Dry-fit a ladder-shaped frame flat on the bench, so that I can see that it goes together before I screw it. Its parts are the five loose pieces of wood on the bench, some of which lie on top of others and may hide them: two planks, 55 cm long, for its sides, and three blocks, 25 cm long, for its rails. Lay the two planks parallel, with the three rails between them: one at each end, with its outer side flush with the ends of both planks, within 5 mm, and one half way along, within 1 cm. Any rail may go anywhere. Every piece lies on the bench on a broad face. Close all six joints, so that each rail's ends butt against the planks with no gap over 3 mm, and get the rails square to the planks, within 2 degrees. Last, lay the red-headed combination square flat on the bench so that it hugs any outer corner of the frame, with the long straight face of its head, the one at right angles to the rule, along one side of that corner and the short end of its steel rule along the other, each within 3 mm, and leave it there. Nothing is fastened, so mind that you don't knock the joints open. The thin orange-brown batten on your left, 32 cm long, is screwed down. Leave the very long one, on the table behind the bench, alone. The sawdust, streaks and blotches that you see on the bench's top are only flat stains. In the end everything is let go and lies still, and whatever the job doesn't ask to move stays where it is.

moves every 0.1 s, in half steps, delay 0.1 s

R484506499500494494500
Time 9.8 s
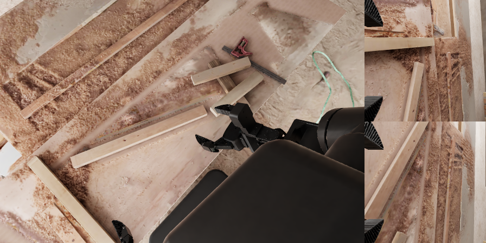C572 R516693312432558545556502582105e624622240 L439691231449557564578501562105e524622131

R470514499501486490500
R438514504504474484492e490554595
R421524502504466479492e470574624
R405518507505462477487
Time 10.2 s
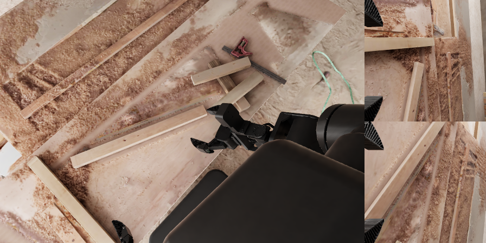C572 R509699312435566536545496589103e621629252 L439691231449557564578501562105e524622131

R405522504504460476491
R407524508506460476489
R410528508506460473493
R410530505505460474490
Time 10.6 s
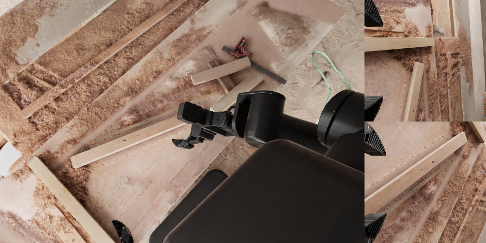C572 R494704311439577522521489597091e609642275 L439691231449557564578501562105e524622131

R410528508505462474493
R414532509505462472489
R411530512506460473492
R415530513508462474490
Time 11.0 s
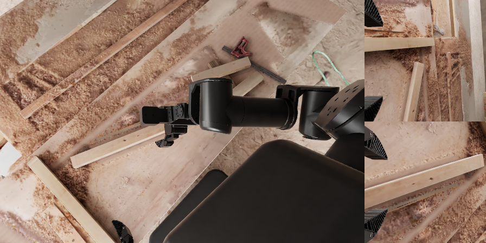C572 R475712310454589505486488598079e580644301 L439691231449557564578501562105e524622131

R420530512506464473493
R438522510505474480493
R452514515507482487500
R480510506503490491500
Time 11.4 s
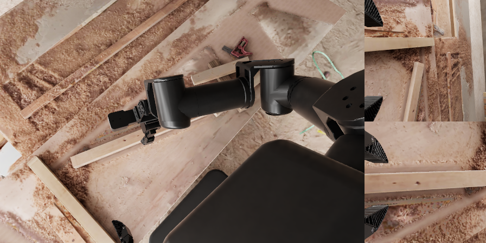C572 R462717311467594499465489593070e557638313 L439691231449557564578501562105e524622131

R492502506
R500502506
hold
hold
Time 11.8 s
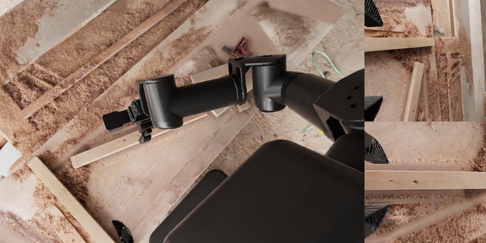C572 R459719312471596499460489591068e552636314 L439691231449557564578501562105e524622131

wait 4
R500518500494500497500
R500534497486500495500
R503556500487502493500
R500570503489502495500
R504564498493500496492
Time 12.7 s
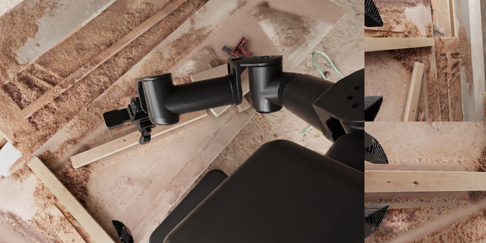C572 R459725312473596492460496592068e550636314 L439691231449557564578501562105e524622131

R507550501498502496492
R504526496499500499460
R504510496500500500461
R503504500500500500472
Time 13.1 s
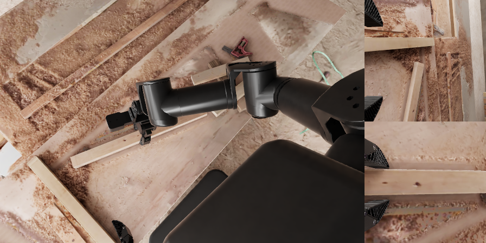C572 R459734312474596489460500592047e547637311 L439691231449557564578501562105e524622131

R504504501500500500483
R504504501500502500483
R504502501501502499483
R504502501
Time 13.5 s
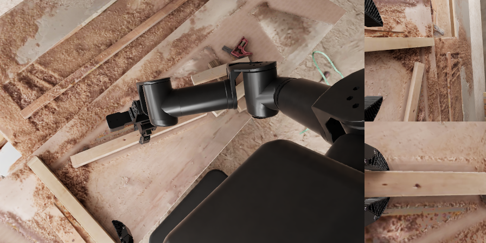C572 R459735312474596489460500592042e547637311 L439691231449557564578501562105e524622131

R503502500
R503502500
R504504501
R503502500
R503502500
R503502500
R503502500
R503478500
R503452500
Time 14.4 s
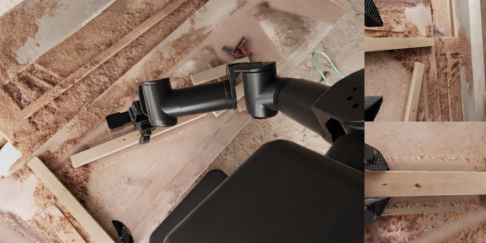C572 R460734312475596490461500592042e547637312 L439691231449557564578501562105e524622131

R497410511499494504490
R489378526499488507490
R503418581502476504490
R516468617502464504490
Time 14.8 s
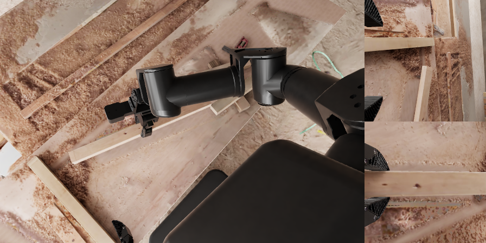C572 R462719316476596487455501589042e551631319 L439691231449557564578501562105e524622131

R537502646503464500490
R540508649503466500490
R533524622503470500490
R529540603503476500490
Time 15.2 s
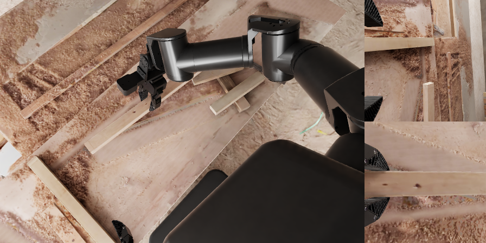C572 R468720341479596481433500574042e554622327 L439691231449557564578501562105e524622131

R518556548500488500490
R507562513
R498552493
R500538494
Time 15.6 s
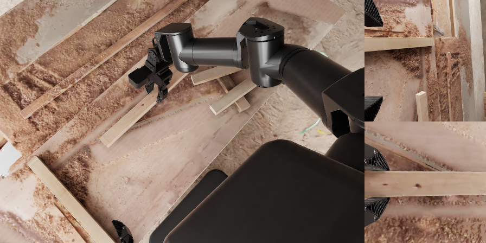C572 R472731350481596480427500568042e547624324 L439691231449557564578501562105e524622131

R497514500
hold
R496500499
R496500499
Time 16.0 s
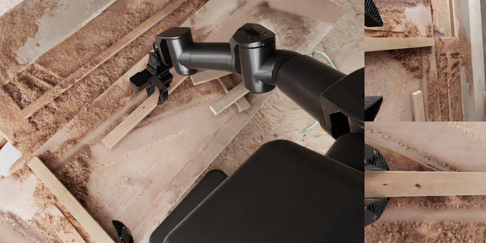C572 R472735350481596480427500568042e543625322 L439691231449557564578501562105e524622131

R496500499
hold
R496500499
R496500499
R497500497500500500515
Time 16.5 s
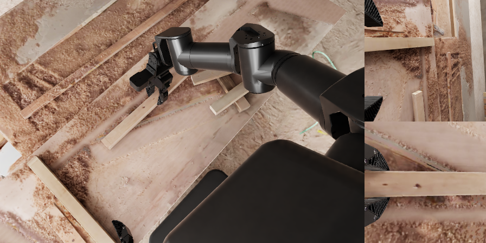C572 R472735350481596480427500568042e543625322 L439691231449557564578501562105e524622131

R497500497500500500515
R497498497500498500512
R497498497500498500505
hold
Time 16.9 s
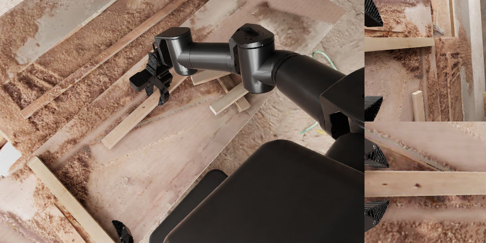C572 R472735350481596480427500568054e543625322 L439691231449557564578501562105e524622131

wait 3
R497474500
R499450499
R501418501
R503398500
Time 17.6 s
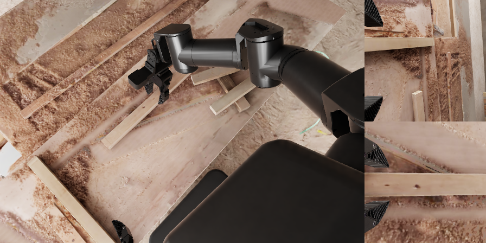C572 R473728350482596480427501568055e549623325 L439691231449557564578501562105e524622131

R544416506500502506500
R586442508500502508500
R630480514500504506500
R635494510502504507500
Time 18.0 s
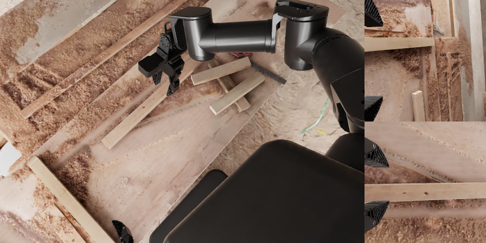C572 R482714352479596481428498569055e567617332 L439691231449557564578501562105e524622131

R640500509500504506506
R640500507499504507506
R640500509500506506506
R643502509499506504500
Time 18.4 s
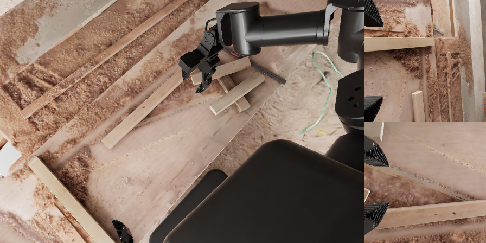C572 R508712355472594482430493571059e592609332 L439691231449557564578501562105e524622131

R640500509499504504500
R645500514502504504500
R643502518502506504505
R645504516500508503500
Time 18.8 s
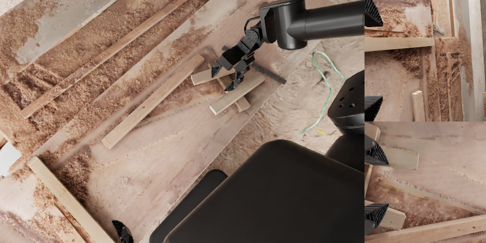C572 R538711357466592483433488573063e609595328 L439691231449557564578501562105e524622131

R612504513
R584506511
R540502505
R520502505
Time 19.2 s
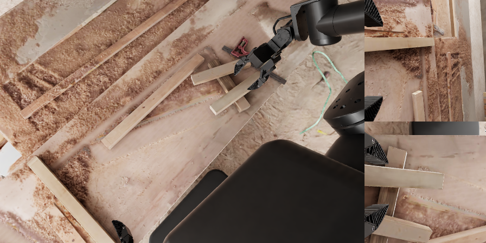C572 R557712359464592484435488575067e613589327 L439691231449557564578501562105e524622131

R504500504
R504500504
R503500503
R503500503
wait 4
R504516501494504497500
R506532503488508492500
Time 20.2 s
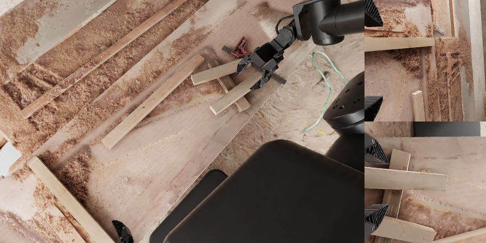C572 R559712360465592484436489576067e613590327 L439691231449557564578501562105e524622131

R503556500487508490500
R500570503488508492500
R499562501493506496493
R496548502499502499493
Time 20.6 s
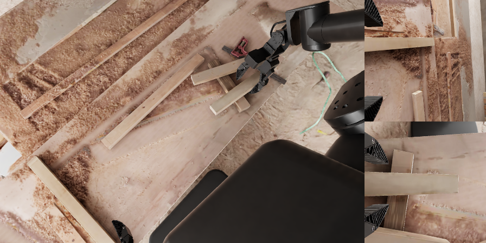C572 R560724360470593478440499580066e609600327 L439691231449557564578501562105e524622131

R497524503500500500460
R496508499500500500462
R497500500500500500472
R496500499500498500482
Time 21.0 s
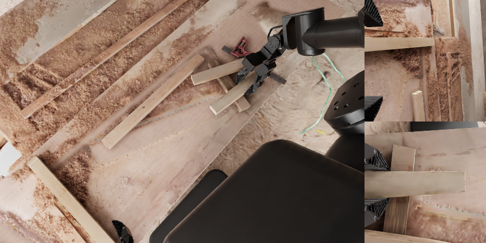C572 R560728360470593478440500580043e606605326 L439691231449557564578501562105e524622131

R497500497500498500482
R497500497500500500482
hold
hold
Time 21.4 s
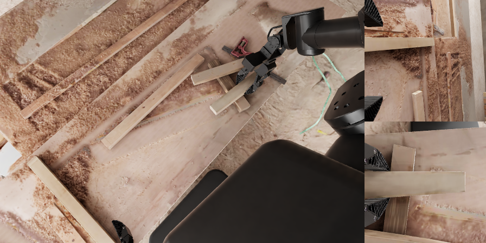C572 R560728360470593478440500580043e606605326 L439691231449557564578501562105e524622131

hold
hold
R499476499
R499450499
R478428485500512500490
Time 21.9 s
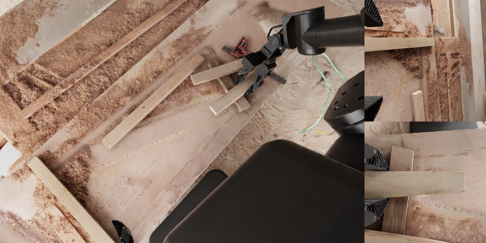C572 R560725360470593478440500580043e608602327 L439691231449557564578501562105e524622131

R458420463500524500490
R433452434499536501490
R425490423499546501490
R420506410496546502490
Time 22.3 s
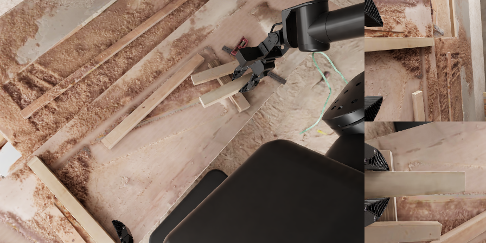C572 R550715354466593487462498592043e613588327 L439691231449557564578501562105e524622131

R419504417497546500490
R415504421499546501490
R412504416497546503490
R409506413497548503490
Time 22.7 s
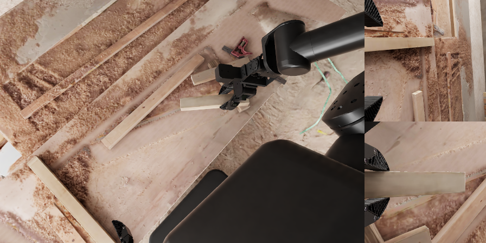C572 R535716338464593501499498600043e612593327 L439691231449557564578501562105e524622131

R402506409497546503490
R396506403497544503490
R392508402497542503490
R389508399496538504490
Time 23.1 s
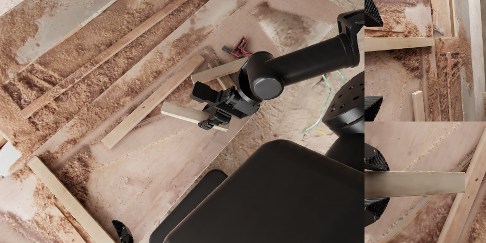C572 R516718321466593514534498594043e605611324 L439691231449557564578501562105e524622131

R392510402497534503490
R396514406499530501490
R396514403497526503490
R397514402496520502490
